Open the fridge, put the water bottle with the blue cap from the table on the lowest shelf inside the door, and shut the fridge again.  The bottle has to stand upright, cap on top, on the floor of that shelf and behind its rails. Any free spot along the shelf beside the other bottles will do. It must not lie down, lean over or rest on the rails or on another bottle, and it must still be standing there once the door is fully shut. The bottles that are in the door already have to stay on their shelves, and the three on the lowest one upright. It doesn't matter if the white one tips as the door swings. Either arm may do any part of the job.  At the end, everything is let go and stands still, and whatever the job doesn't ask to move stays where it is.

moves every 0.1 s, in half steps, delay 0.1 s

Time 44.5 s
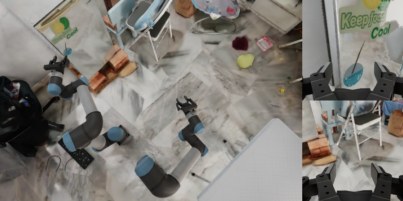C575 R556797335470542586595500533054 L333760405489519598599498511063

hold
hold
hold
hold
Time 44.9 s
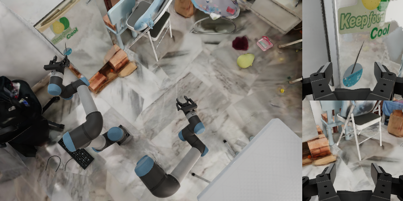C575 R556797335470542586595500533054 L333760405489519598599499511063

hold
hold
hold
hold
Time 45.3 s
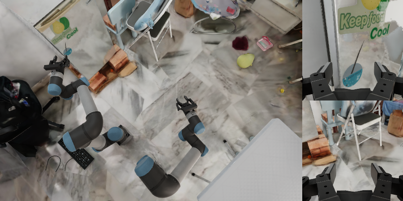C575 R556797335470542586595500533054 L333760405490519598599499511063

hold
hold
hold
hold
